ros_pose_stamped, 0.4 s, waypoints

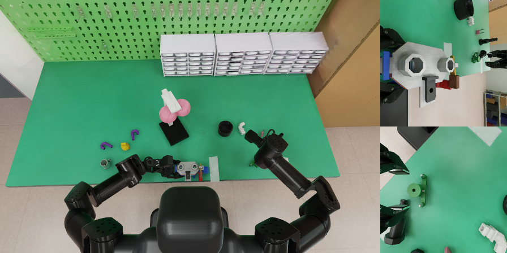R 416 -371 79, 1 -1 -100, 73 -69 1, 57. L 376 40 25, 3 -82 -57, -100 -3 -1, 56. Camera 28 -7 1248, 45 0 -89, 0 -100 0
right_pose: {position: {x: 0.4163, y: -0.3714, z: 0.0792}, orientation: {x: 0.919, y: 0.395, z: 0.004, w: 0.005}}
right_gripper: {position: 0.0573}
left_pose: {position: {x: 0.3759, y: 0.0403, z: 0.0252}, orientation: {x: 0.635, y: -0.619, z: 0.334, w: 0.320}}
left_gripper: {position: 0.0560}

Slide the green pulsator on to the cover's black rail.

right_pose: {position: {x: 0.4171, y: -0.3732, z: 0.0348}, orientation: {x: 0.929, y: 0.371, z: 0.002, w: 0.000}}
right_gripper: {position: 0.0578}
left_pose: {position: {x: 0.3759, y: 0.0404, z: 0.0252}, orientation: {x: 0.635, y: -0.619, z: 0.334, w: 0.320}}
left_gripper: {position: 0.0434}
